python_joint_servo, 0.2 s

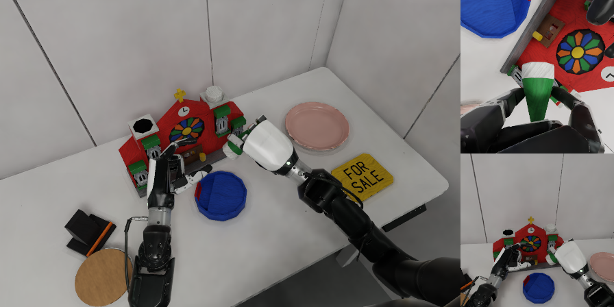R joints -11 -13 16 -14 -97 -8 5, 520 -107 170, 79 4 -61, 47 60 64, 35, tips -9 122 177, -7 178 178, -9 118 108, -35 125 113, -59 129 105. L joints -22 15 -29 11 -21 -3 4, 520 -2 190, 0 -99 13, 95 4 31, 60, tips 10 108 183, 10 191 180, 12 122 112, 39 125 116, 64 129 106. Camera 92 140 789, 53 -28 -80, -46 -89 0
right.servo_j([-0.193, -0.220, 0.274, -0.243, -1.686, -0.136, 0.088])
right.gripper.move(0.035)
right.move_thumb(-0.009, 0.122, 0.177)
right.move_index(-0.007, 0.178, 0.178)
right.move_middle(-0.009, 0.118, 0.108)
right.move_ring(-0.035, 0.125, 0.113)
right.move_little(-0.059, 0.129, 0.105)
left.servo_j([-0.392, 0.256, -0.511, 0.190, -0.360, -0.058, 0.067])
left.gripper.move(0.060)
left.move_thumb(0.010, 0.108, 0.183)
left.move_index(0.010, 0.191, 0.180)
left.move_middle(0.012, 0.122, 0.112)
left.move_ring(0.039, 0.125, 0.116)
left.move_little(0.064, 0.129, 0.106)

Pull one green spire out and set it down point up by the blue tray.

right.servo_j([-0.196, -0.296, 0.317, -0.203, -1.732, -0.146, 0.069])
right.gripper.move(0.016)
left.gripper.move(0.066)
left.move_thumb(0.010, 0.109, 0.183)
left.move_index(0.009, 0.190, 0.180)
